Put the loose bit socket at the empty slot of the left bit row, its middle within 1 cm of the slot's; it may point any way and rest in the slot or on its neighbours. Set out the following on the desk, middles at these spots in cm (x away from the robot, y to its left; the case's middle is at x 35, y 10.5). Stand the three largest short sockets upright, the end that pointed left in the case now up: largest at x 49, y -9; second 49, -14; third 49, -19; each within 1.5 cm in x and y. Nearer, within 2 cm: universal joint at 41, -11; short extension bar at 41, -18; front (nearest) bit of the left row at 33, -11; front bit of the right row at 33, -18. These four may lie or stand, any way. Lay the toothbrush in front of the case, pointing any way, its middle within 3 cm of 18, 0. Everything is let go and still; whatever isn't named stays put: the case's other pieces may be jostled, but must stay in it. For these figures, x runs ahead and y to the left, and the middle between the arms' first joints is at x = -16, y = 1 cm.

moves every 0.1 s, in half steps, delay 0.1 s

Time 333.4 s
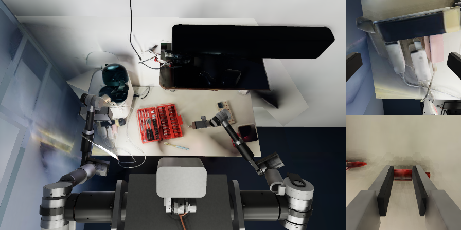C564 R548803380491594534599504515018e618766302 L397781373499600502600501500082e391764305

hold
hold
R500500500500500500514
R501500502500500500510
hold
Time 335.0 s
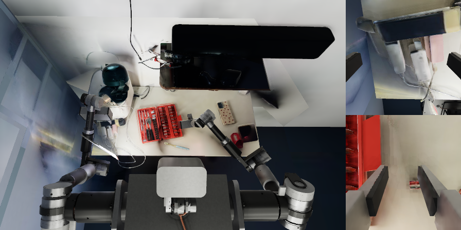C564 R523797383488589543598504519028e601765307 L397781373499600502600501500082e391764305

R369496523513494502500e405484508
R367496524514492504500e405480506
R366494522514492504500
R374494523513494502500
R374494523513494502500
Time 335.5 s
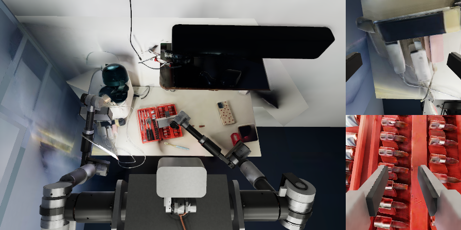C564 R488796390483583553597504525028e577759310 L397781373499600502600501500082e391764305

R404496516510496501500
R432496509505496502500
R466498505e485482515
R491498500e502492512
hold
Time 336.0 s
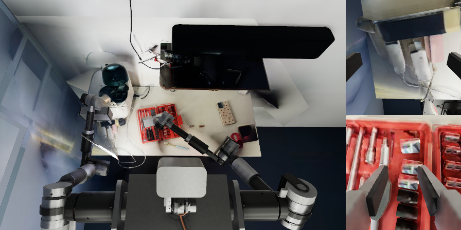C564 R469796393480579558596504528028e564752313 L397781373499600502600501500082e391764305

hold
hold
R489498517496498505495
R479498532489494508495
R477506521490496507494
R477516503496500505494
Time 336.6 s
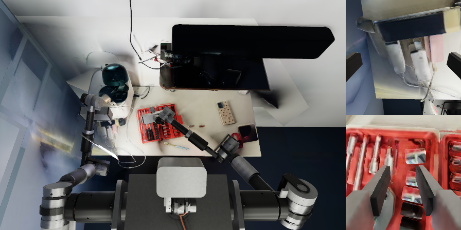C564 R466796398475581554595509530022e563749315 L397781373499600502600501500082e391764305

R486512496
R497502499e503494510
Re506496511
hold
hold
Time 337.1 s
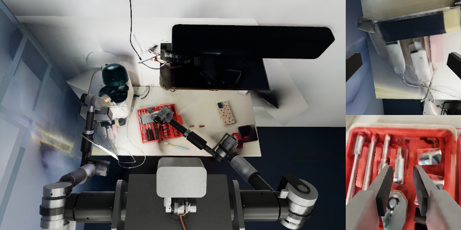C564 R463798397474581552595511531019e561748316 L397781373499600502600501500082e391764305

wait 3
R491508491
R484516483
R490510490
R497502495
hold
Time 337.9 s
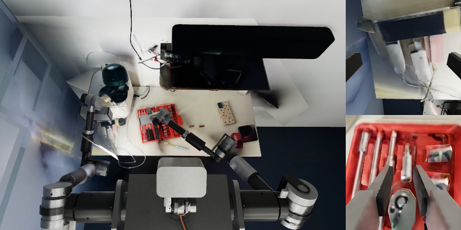C564 R461799395474581553595511531019e560748315 L397781373499600502600501500082e391764305

hold
hold
hold
hold
R502502499
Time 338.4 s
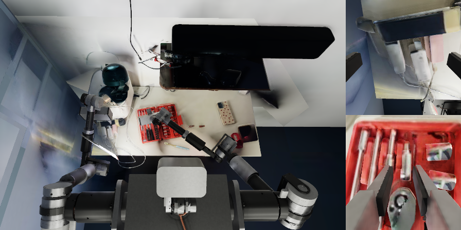C564 R461799395474581552595511531019e560748315 L397781373499600502600501500082e391764305

R504504500
R503502501
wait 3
R496508497
R493516495
R494512494
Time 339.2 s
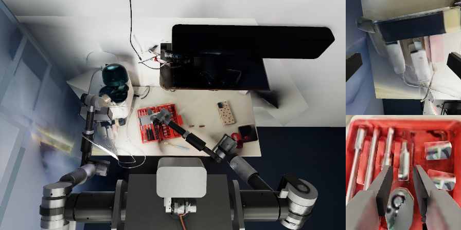C564 R462801395474581553595511530019e560748315 L397781373499600502600501500082e391764305

R496502497
hold
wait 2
R500500500500500500495
R500500500500500500495
R500500500500500500493
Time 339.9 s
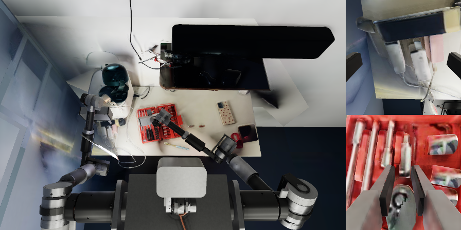C564 R461802395474581552595511530015e560749314 L397781373499600502600501500082e391764305

R500500500500500500493
R500500500500500500495
R500500500500500500495
R500500500500500500495
R500502500500500500506
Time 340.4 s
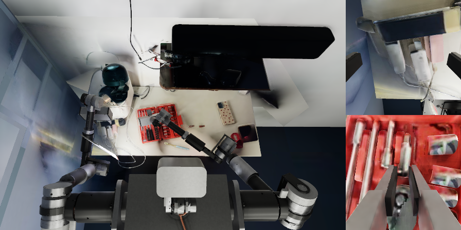C564 R461802395474581552595511530011e560749314 L397781373499600502600501500082e391764305

hold
hold
hold
R500476500
R500454500
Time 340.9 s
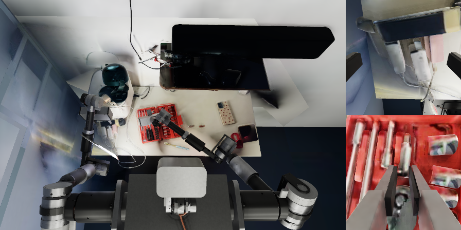C564 R461801395474581552595510530011e560749315 L397781373499600502600501500082e391764305

R518454499
R536460499
R576484502501500497500
R611504504502500495500
R625512505e609536507
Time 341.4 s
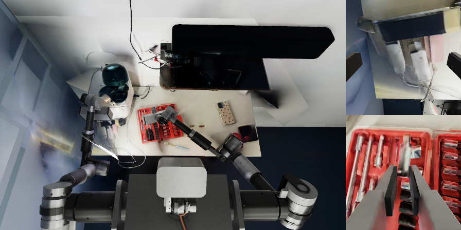C564 R472792394475581553595509531011e570751317 L397781373499600502600501500082e391764305

R627512504502500495500e610532502
R631512507503500494500
R627512504502500495500
R629510503
R627508504502502495500
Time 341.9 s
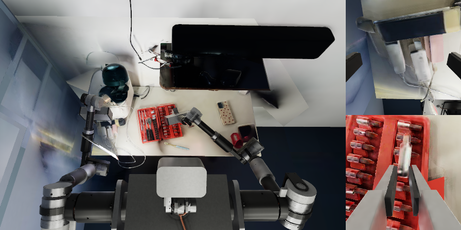C564 R506794395478581554595505532011e598759315 L397781373499600502600501500082e391764305

R627512504502502495500
R620512503502500495500e586514462
R582532504e552516463
R538552500
R514542497
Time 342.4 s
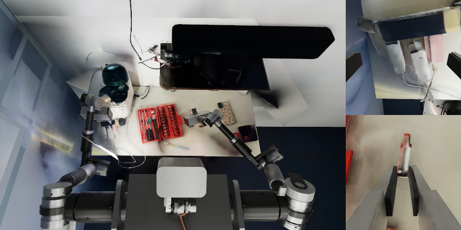C564 R533799396481581555595501531011e618763308 L397781373499600502600501500082e391764305

R504526498
R500514500
hold
hold
hold
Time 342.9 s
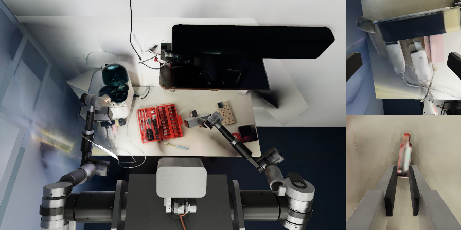C564 R534804395481582555595501531011e619764305 L397781373499600502600501500082e391764305

R500500500500500500514
R500500500500500500505
R500500500500500500494
hold
hold
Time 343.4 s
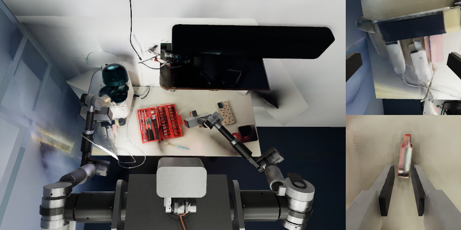C564 R534804395481582555595501531016e619764305 L397781373499600502600501500082e391764305

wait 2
R500488500
R500476500
R489462492499502503500
R478452485
R429470495495502507500
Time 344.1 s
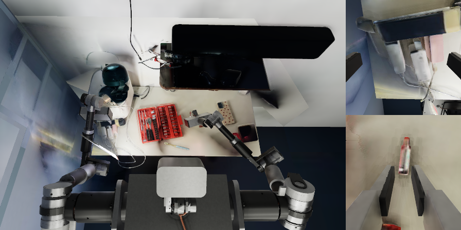C564 R533799394482582554595501530016e617763307 L397781373499600502600501500082e391764305

R384490508491502512500
R369494510489502513500
R369494510489504513500
R368494508489504513500e387480513
R368494508489502513500e389474513
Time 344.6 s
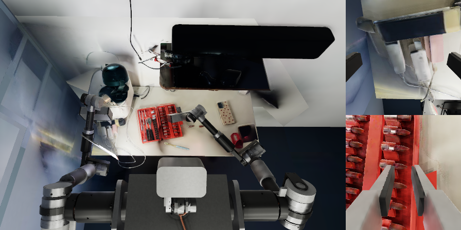C564 R503797395475585547596514526016e593760314 L397781373499600502600501500082e391764305

R368494508490502515500
R369494510489504513500
R372494508488504511500
R374492507489502513500
R410504497493500508500
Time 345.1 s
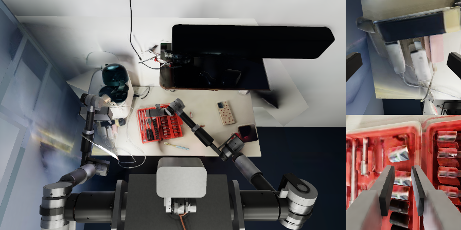C564 R469796399466585539594528521016e567750317 L397781373499600502600501500082e391764305

R443516487497500504500
R475512491
R494502497
Re504496507
hold
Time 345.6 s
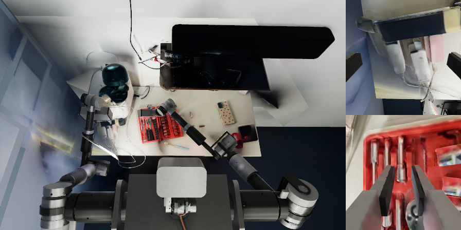C564 R458798397463585537593532520016e557744317 L397781373499600502600501500082e391764305

hold
hold
hold
hold
R494510494
R489522488500498500500
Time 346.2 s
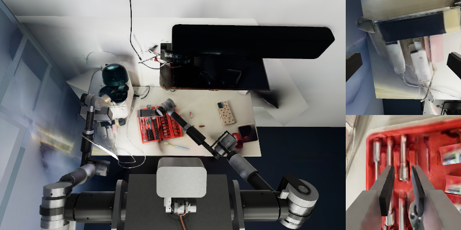C564 R457798397463585537593532520016e558744318 L397781373499600502600501500082e391764305

R493514492
R498504496
hold
hold
R503508501
R506516503
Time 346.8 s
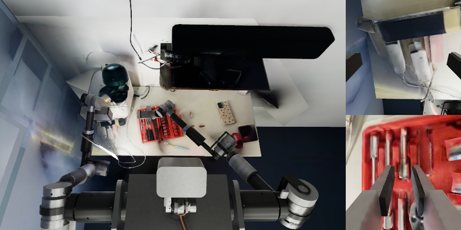C564 R457800396463585537593532520016e557744317 L397781373499600502600501500082e391764305

R504512503
hold
hold
hold
R500500500500500500495
R500500500500500500495
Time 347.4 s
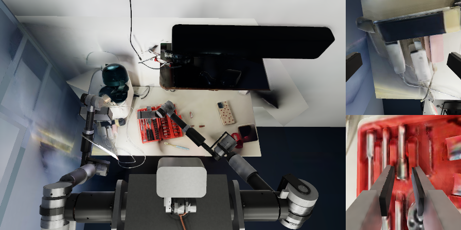C564 R457802396463585537593532520014e557745317 L397781373499600502600501500082e391764305

R500500500500500500494
R500500500500500500495
R502500499500500500495
R500500500500500500495
R499500498500500500495
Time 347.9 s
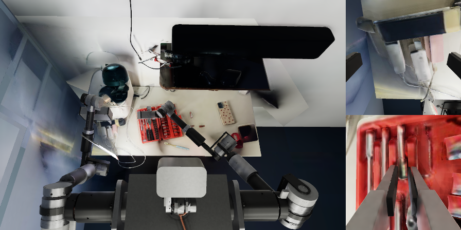C564 R457802396462585537592532521009e557745317 L397781373499600502600501500082e391764305

R500498500500500500506
hold
hold
hold
R500478500
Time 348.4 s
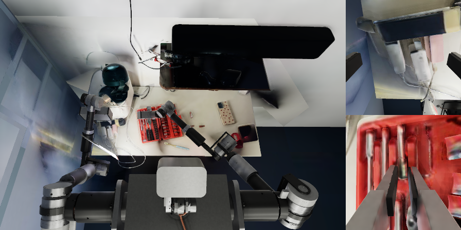C564 R457802396462585537592532521009e558745317 L397781373499600502600501500082e391764305

R500456500
R520454498501500497500
R541458496
R583482498503500494500
R621502501506500490500
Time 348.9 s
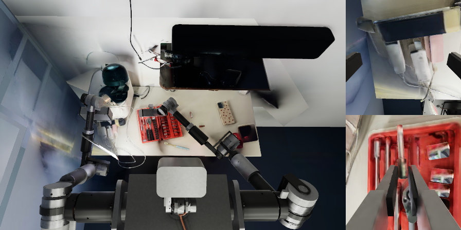C564 R464792395464586537593530521009e563746319 L397781373499600502600501500082e391764305

R633510503507500487500e606542502
R635510502507500487500e605534500
R638510503505502488500
R636510499505502488500
R637510501505502488500
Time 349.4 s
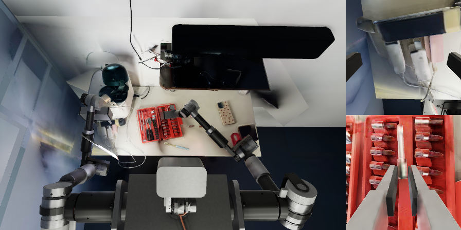C564 R499794395474587542596518522009e589756318 L397781373499600502600501500082e391764305

R634508500505502488500
R634508500505502488500
R634508500506500490500
R634508500505500488500e587514460
R637508501505502488500e584510457
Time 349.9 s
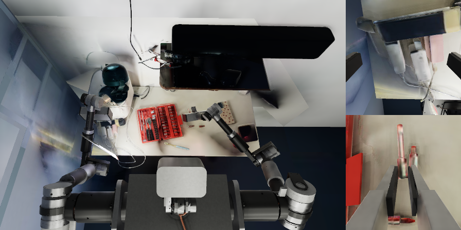C564 R535796395484587547597506523009e615761312 L397781373499600502600501500082e391764305

R592526498503502494500
R555548500502502495500
R523542497
R505528497
R500514500
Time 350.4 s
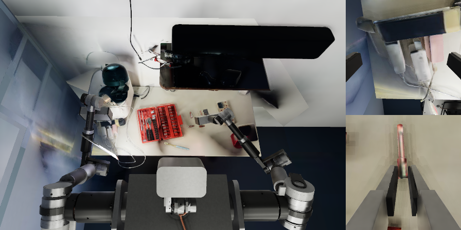C564 R552803395488586549598501522009e627763304 L397781373499600502600501500082e391764305

R500504500
hold
hold
R500500500500500500514
R500500500500500500505
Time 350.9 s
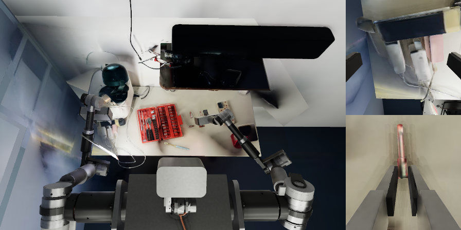C564 R552804395488586549598501522014e627763303 L397781373499600502600501500082e391764305

R500500500500500500494
hold
hold
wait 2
R500488500
R500476500
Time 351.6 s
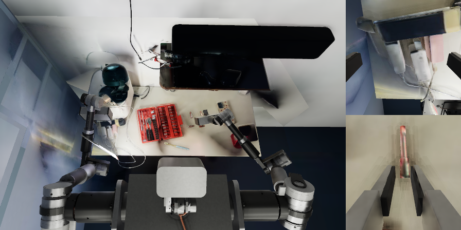C564 R552804394489587549598500522015e626763304 L397781373499600502600501500082e391764305

R489464492
R481454485
R436472503503496501500
R395490520505492502500
R379496520504492503505
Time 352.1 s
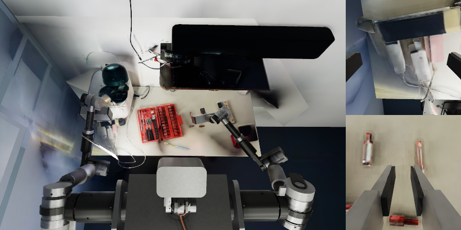C564 R543797394488586550597500524015e620762308 L397781373499600502600501500082e391764305

R379496520503494501505
R377494521503492501500
R376492519504492503500e401486519
R379494520504494503505e398484514
R376496519504492503505
